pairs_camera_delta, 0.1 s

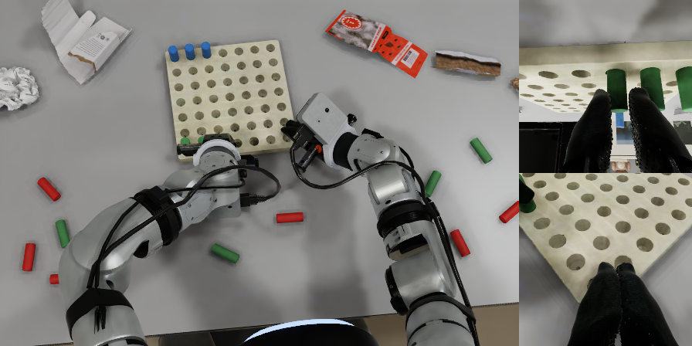R 46 -67 1022, -71 -32 63, 58 -77 26, 0. L -59 -46 1000, -4 -33 94, -100 7 -2, 12. Camera 963, 0 -34 -94

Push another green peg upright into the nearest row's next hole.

R: position x=+4 y=+7 z=+7 rotation rx=-1.8 ry=+0.9 rz=+0.2 | L: position x=+0 y=+0 z=+0 grip=+12
